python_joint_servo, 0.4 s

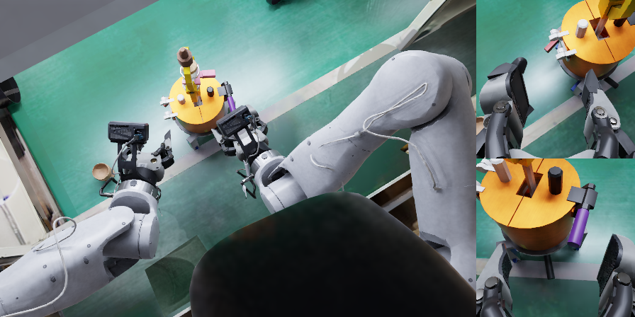R joints 21 -77 -56 -121 83 39 -74, 439 -61 201, 89 18 -41, 20 -98 0, 91. L joints -20 -38 39 -129 -18 44 13, 450 110 266, 79 -36 -50, -41 -91 0, 51. Camera 192 19 1037, 18 -7 -98, -37 -93 0
right.servo_j([0.372, -1.339, -0.971, -2.111, 1.441, 0.683, -1.294])
right.gripper.move(0.091)
left.servo_j([-0.356, -0.657, 0.689, -2.253, -0.311, 0.770, 0.222])
left.gripper.move(0.051)

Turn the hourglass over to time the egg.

right.servo_j([0.389, -1.347, -0.979, -2.160, 1.479, 0.680, -1.344])
right.gripper.move(0.092)
left.gripper.move(0.050)
